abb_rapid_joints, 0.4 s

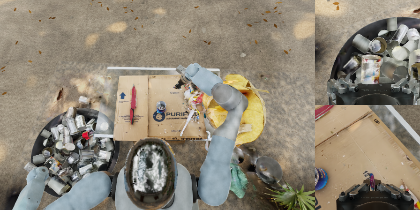R joints 45 72 -113 58 95 -28 -30, 672 -120 539, 21 28 -94, 82 -57 1, 10. L joints -43 34 110 -91 -108 13 -22, 128 747 408, 28 42 -86, 83 -56 0, 97. Camera -26 -28 1692, 43 3 -90, 2 -100 -2
T_ROB_R: MoveAbsJ [44.7,71.7,-113.2,58.4,95.1,-27.8,-30.4], vmax, fine, tool0;
T_ROB_R: g_MoveTo 10.5;
T_ROB_L: MoveAbsJ [-43.2,33.8,109.8,-91.0,-107.7,13.5,-22.1], vmax, fine, tool0;
T_ROB_L: g_MoveTo 97.5;

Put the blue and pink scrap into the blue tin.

T_ROB_R: MoveAbsJ [45.0,71.2,-113.2,59.3,95.5,-27.4,-30.2], vmax, fine, tool0;
T_ROB_R: g_MoveTo 3.1;
T_ROB_L: g_MoveTo 97.6;
